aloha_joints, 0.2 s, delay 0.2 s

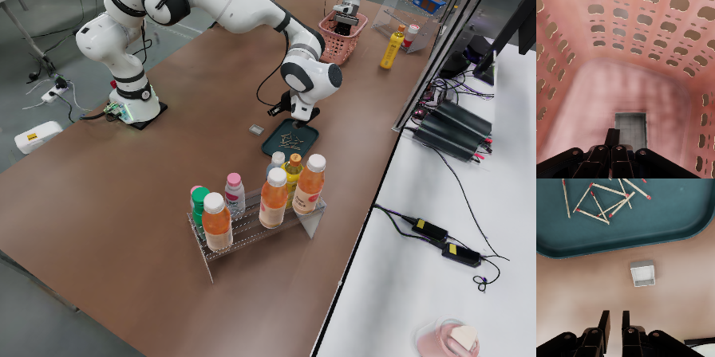R joints 4 42 11 -85 10 92 25, 512 -326 112, -61 15 -77, -23 -97 -1, 16. L joints -5 25 -5 -129 -50 151 111, 527 391 27, 4 -42 -91, -96 -26 8, 1. Camera 888 -1139 884, -24 54 -81, 87 49 6
[-0.095, 0.440, -0.089, -2.256, -0.879, 2.639, 1.945, 0.01, 0.062, 0.741, 0.198, -1.489, 0.168, 1.602, 0.428, 0.18]

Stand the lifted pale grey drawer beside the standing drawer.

[-0.096, 0.334, -0.042, -2.295, -0.815, 2.565, 1.898, 0.01, 0.121, 0.485, 0.228, -1.762, 0.422, 1.867, 0.794, 0.18]
